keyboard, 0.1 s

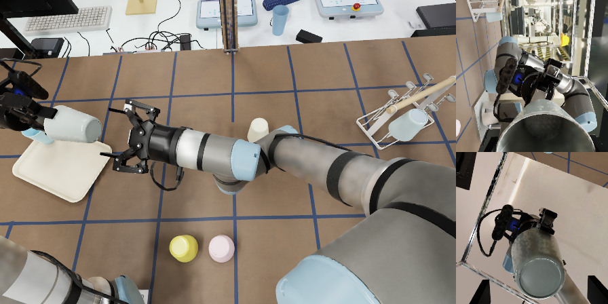R -281 443 256, -97 0 24, -22 42 -88, 88. L -368 443 275, 97 0 -24, 0 -100 0, 77. Camera 795, -5 91 42, 100 5 0

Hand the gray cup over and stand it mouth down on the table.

R> a5 w1 x1 L> d4 s1 x40
